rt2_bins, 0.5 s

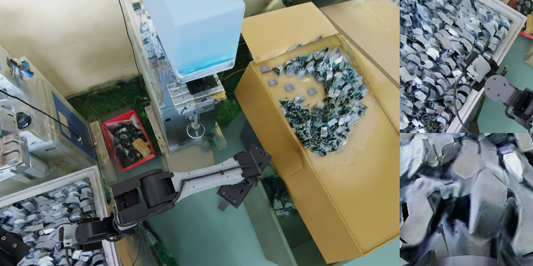R 334 265 -137, 55 64 -54, 76 -65 0, 38. L 270 272 296, 44 0 -90, 1 -100 0, 98. Camera 0 22 808, 23 -32 -92, -79 -61 1

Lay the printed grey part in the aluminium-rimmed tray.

0 128 128 128 128 129 128 104 128 128 128 128 128 128 0
